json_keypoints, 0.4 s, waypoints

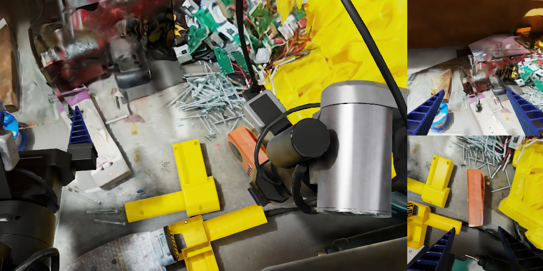R 298 -110 117, 24 9 -97, 37 -93 0, 71. L 435 210 187, 95 -16 -26, -16 -99 4, 103. Camera 144 41 843, 31 -7 -95, -22 -98 0
{"right": {"points": [269.3, -120.9, 233.0, 281.1, -67.3, 116.9, 314.9, -152.0, 117.0]}, "left": {"points": [320.5, 229.2, 218.1, 424.9, 148.9, 189.1, 444.4, 270.7, 184.5]}}

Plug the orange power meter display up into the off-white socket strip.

{"right": {"points": [288.7, -112.6, 156.8, 303.1, -62.0, 40.8, 333.0, -142.4, 41.1]}}
